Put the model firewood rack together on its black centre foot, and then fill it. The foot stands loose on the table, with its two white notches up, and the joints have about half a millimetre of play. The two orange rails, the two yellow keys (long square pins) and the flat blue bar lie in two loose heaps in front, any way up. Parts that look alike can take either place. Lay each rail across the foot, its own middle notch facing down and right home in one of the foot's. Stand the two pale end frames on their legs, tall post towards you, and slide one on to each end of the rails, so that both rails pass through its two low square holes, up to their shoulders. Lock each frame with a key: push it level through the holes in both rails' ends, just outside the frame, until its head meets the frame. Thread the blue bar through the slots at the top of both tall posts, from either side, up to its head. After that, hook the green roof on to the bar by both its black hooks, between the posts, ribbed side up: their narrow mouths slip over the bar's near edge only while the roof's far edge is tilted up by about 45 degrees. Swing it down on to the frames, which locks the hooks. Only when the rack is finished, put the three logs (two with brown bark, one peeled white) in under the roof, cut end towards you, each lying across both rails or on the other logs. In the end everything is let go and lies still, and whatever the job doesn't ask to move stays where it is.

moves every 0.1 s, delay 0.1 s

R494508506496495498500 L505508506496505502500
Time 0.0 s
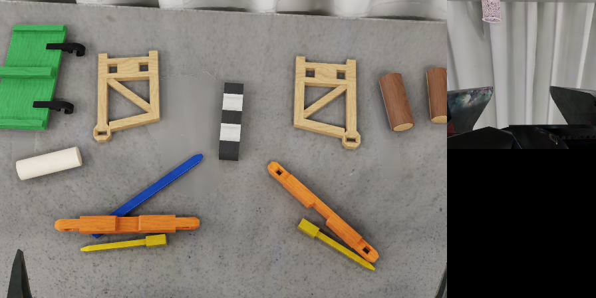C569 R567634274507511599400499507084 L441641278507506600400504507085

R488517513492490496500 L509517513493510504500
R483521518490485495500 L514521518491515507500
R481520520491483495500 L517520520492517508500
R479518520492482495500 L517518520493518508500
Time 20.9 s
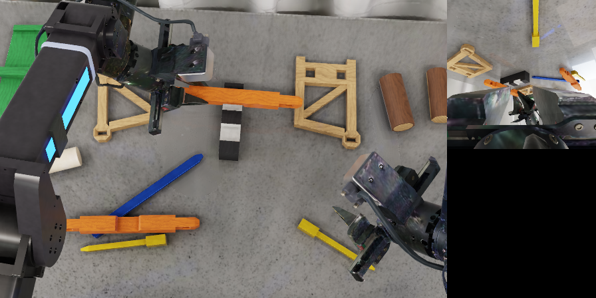C569 R540677303449572546434500425033 L492701347572569498509493599022

hold
L499503500
L499506500
L499508500
L499509500499500500490
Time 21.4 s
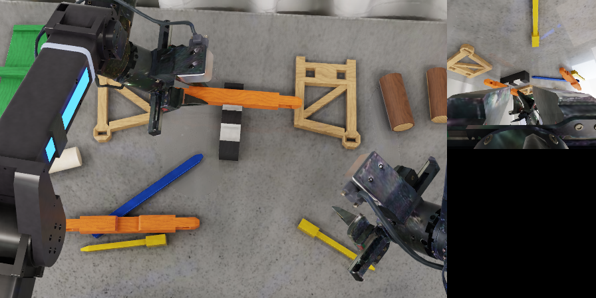C569 R540677303448572546434500425033 L492702347573569499509493599022

L500510499
L499509498
L500507499
L500507500
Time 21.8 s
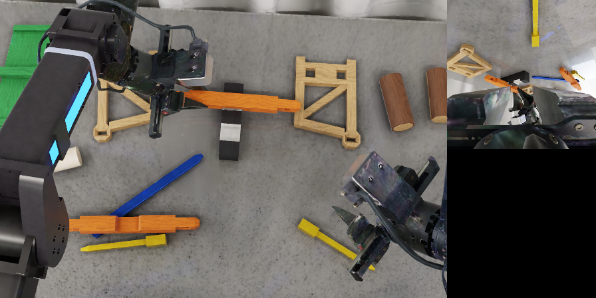C569 R540677303448572546434500425033 L492705347573569498509494599022

L500505501
L500503501
hold
hold
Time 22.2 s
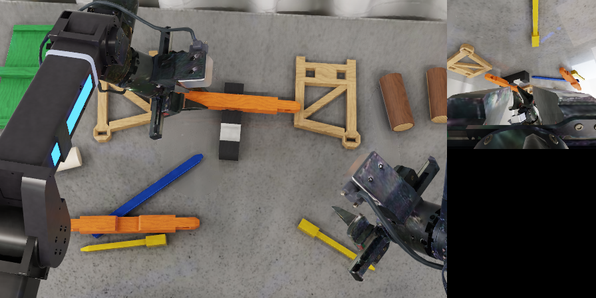C569 R540677303448572546434500425033 L492706347573569498509494599022

hold
L500501499500499500517
L500501499500499500517
L500499501500500500514
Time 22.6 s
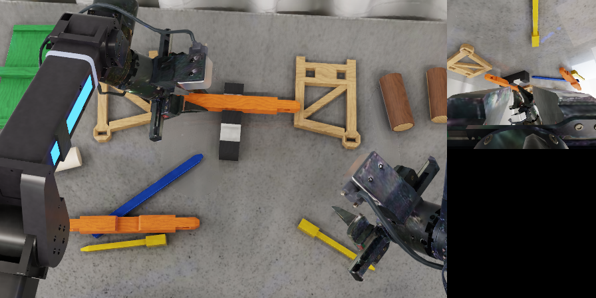C569 R540677303448572546434500425033 L492707346573568498509494599029

L500498502
L500502498
L499504496
L500503498
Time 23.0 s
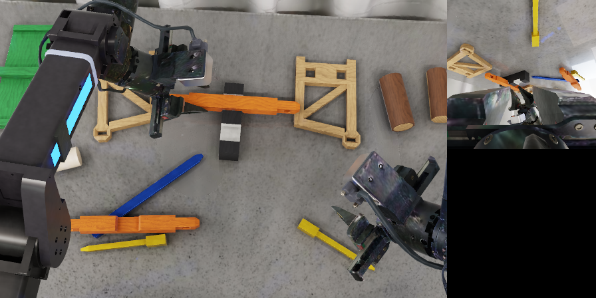C569 R540677303448572546434500425033 L492706347573568498509494599037

L497494500
L493486501
L489480502
L487477502
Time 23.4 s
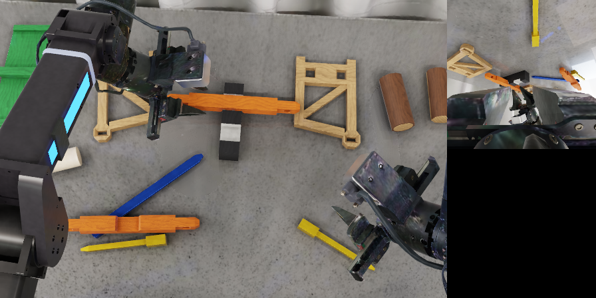C569 R540677303448572546434500425033 L490704346573568498509494599037

L492484500
L498491500
L501497500
L501499499
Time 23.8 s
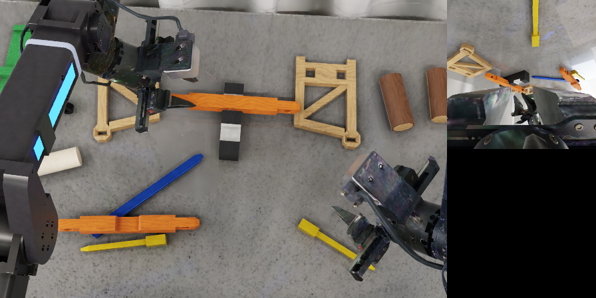C569 R540677303448572546434500425033 L487700347573569498508494599037

hold
hold
hold
hold
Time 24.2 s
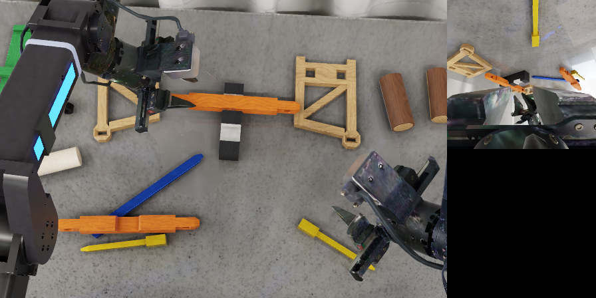C569 R540677303448572546434500425033 L488700347573568498509494599037

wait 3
L491500489500499500505
L482501477499498499505
L481498484
L479498486502497499500
L479501478
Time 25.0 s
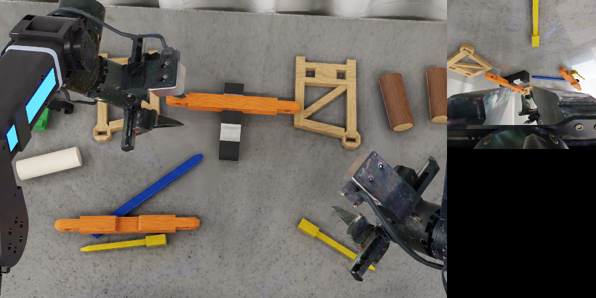C569 R540677303448572546434500425033 L482700339573568497507496600042

L478501475499498499500
L476500476500498498500
L475500473500498498500
L476500474500498499500
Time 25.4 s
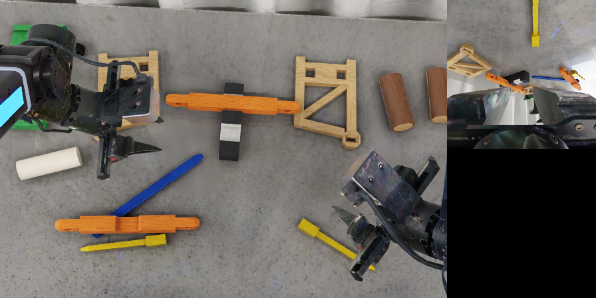C569 R540677303448572546434500425033 L474701328575567498504499600042

L477500474500498499500
L477501472499498499500
L477501473499498498500
L476501472499498499500
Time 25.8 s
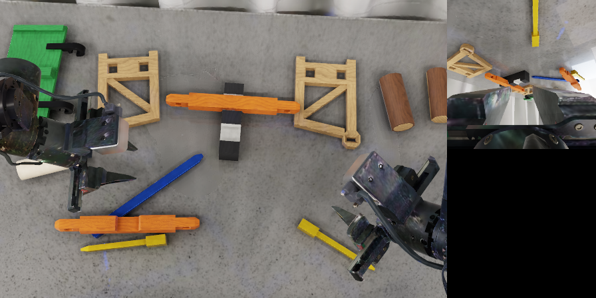C569 R540677303448572546434500425033 L466701317576565498501501600042

L476500472499498499500
L478500474499498499500
L486500483
L489499485
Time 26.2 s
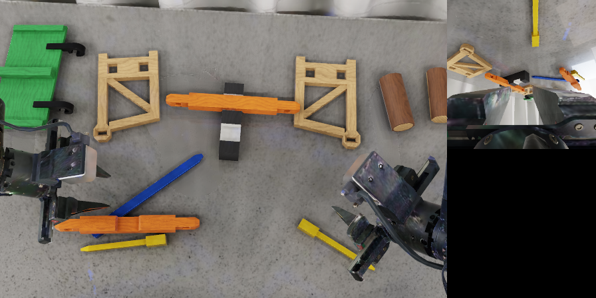C569 R540677303448572546434500425033 L457702308577564499498503600042

L490499485499499499500
L488500484
L490500486
L493499489
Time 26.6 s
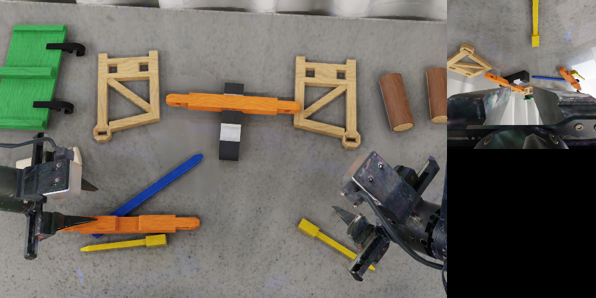C569 R540677303448572546434500425033 L454702303577563500497503600042

L494499490
L494499490498499500500
L494500491
L494500491
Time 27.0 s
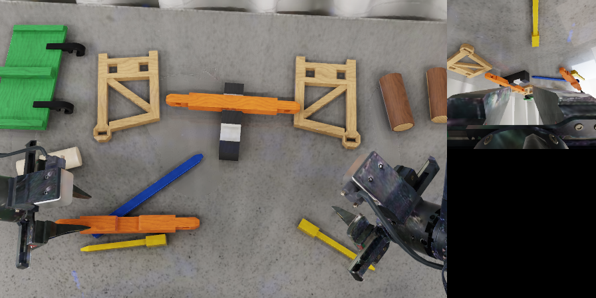C569 R540677303448572546434500425033 L452702300578563500497503600042

L495500491
L496500493
L497500495
L498500496
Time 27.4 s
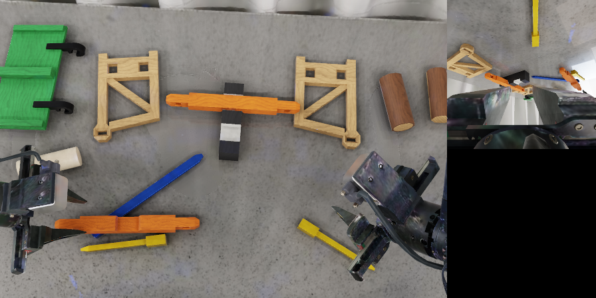C569 R540677303448572546434500425033 L450702299578563500497504600042

L499500496
L499500496
L499500496
L498500497
